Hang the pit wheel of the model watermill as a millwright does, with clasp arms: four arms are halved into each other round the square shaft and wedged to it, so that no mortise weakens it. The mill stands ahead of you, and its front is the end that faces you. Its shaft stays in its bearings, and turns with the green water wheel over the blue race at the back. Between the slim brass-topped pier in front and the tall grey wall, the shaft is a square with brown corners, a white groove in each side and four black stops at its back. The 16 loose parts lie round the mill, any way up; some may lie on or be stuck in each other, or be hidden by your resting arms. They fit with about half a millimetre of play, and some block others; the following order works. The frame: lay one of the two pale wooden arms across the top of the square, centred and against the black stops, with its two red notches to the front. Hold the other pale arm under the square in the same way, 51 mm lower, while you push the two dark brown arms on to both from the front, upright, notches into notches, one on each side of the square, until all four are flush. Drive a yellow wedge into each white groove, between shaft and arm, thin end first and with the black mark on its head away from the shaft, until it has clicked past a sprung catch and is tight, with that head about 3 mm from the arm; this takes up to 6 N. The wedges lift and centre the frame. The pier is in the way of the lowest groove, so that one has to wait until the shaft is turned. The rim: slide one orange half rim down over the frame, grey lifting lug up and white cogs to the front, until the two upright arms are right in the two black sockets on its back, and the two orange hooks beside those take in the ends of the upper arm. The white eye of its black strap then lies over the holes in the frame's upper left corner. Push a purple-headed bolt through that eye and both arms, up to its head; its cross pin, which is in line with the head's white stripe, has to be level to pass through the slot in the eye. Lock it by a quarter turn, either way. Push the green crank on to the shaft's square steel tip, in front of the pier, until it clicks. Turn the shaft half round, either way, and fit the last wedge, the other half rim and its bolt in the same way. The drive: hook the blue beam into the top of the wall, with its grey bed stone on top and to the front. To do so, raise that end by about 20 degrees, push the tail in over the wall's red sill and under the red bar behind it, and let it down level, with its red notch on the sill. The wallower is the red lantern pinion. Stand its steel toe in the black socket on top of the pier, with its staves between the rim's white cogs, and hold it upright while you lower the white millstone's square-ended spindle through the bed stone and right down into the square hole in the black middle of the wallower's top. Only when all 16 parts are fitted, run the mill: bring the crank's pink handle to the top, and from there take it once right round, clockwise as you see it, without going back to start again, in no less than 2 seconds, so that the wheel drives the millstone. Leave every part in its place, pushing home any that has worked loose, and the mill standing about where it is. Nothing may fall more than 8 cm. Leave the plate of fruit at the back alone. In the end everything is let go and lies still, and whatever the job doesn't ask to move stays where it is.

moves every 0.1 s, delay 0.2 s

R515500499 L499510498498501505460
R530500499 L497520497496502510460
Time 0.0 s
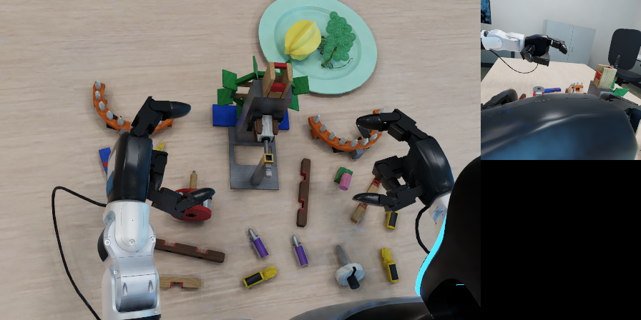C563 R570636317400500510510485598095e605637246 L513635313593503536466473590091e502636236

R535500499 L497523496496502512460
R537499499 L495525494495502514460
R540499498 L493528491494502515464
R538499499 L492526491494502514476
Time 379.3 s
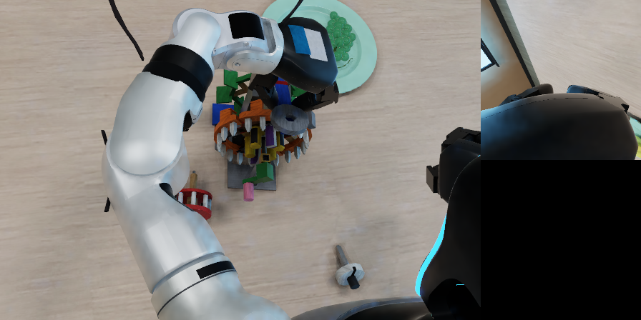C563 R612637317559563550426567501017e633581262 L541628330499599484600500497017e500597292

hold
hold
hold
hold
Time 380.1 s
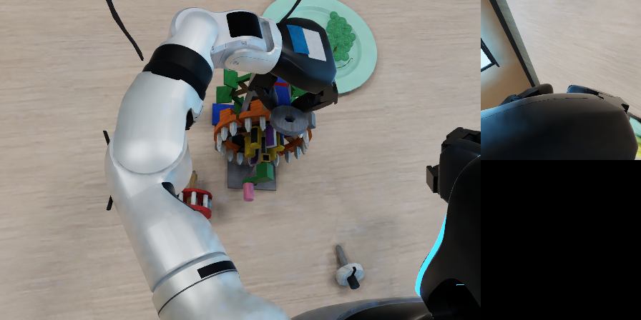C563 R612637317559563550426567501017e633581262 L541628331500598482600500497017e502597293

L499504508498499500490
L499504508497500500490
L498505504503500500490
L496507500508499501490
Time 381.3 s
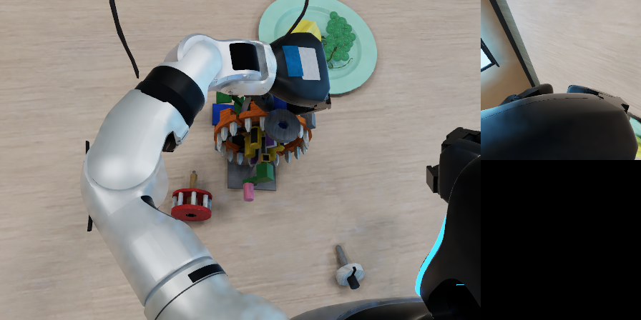C563 R612637317559563550426567501017e633581262 L541633332500599510600500498017e494601289

hold
hold
hold
L500500501501500500521
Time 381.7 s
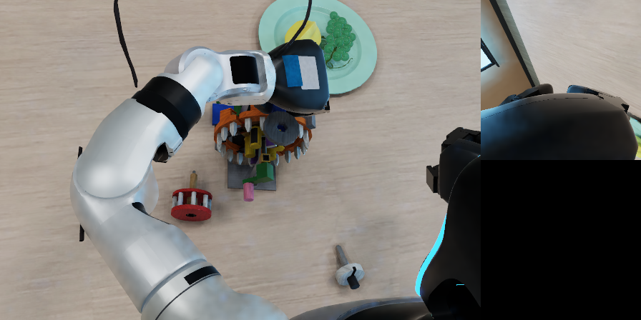C563 R612637317559563550426567501017e633581262 L541633332500599513600501498017e493601288

L500500501501500500521
L500500501500500500515
L501500499500500500511
L501500499500500500508
L500499499500500500507
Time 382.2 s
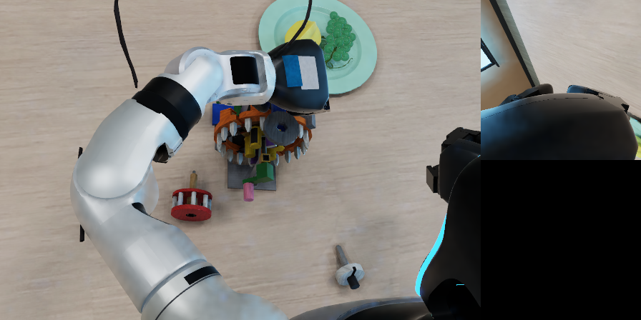C563 R612637317559563550426567501017e633581262 L541634332499599514600501498026e493602288

L499499500500500500506
L500500500500500500506
L500494498500500500505
L500488497500500500505
L500475491499500500540
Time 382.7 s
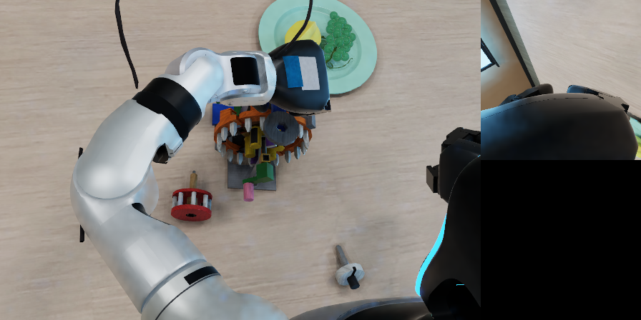C563 R612637317559563550426567501017e633581262 L541633332499599514600501499028e492601287

L501466488499501499540
L497470476496503498535
L494480467493505498523
L492487464492505498516
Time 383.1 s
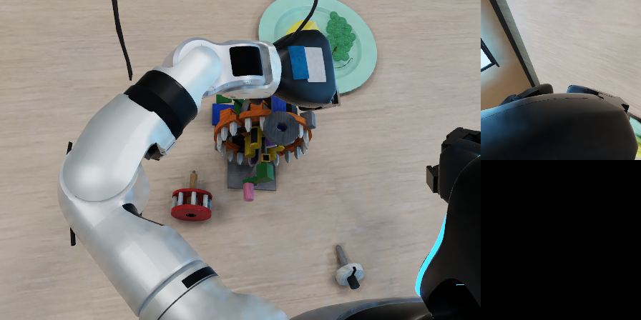C563 R612637317559563550426567501017e633581262 L540624329499599512600501499056e489598285

L490502466490505498511
L486514469488505497508
L483520471488505497507
L482523476489504498506
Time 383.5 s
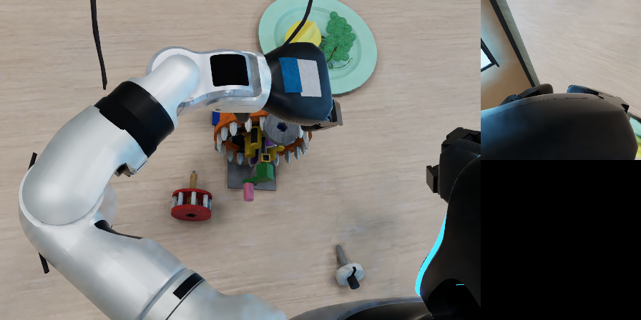C563 R612637317559563550426567501017e633581262 L535624317501600501600499494066e483596280

L481527479489502499505
L480531482489501499505
L478535487490499501505
L478536491492499501505
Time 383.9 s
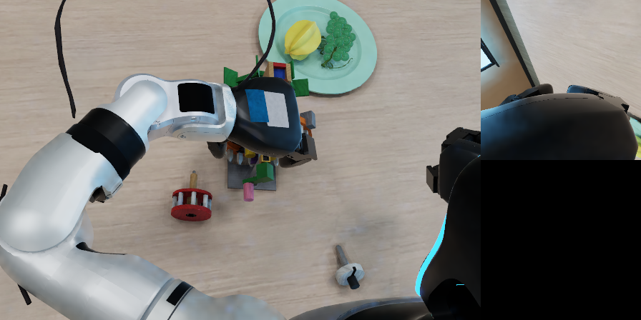C563 R612637317559563550426567501017e633581262 L529632309504599487599494492067e480599275

L478537493493498502500
L479539496494498502500
L481540499495498503500e506521500
L482538500496498503500e507521502
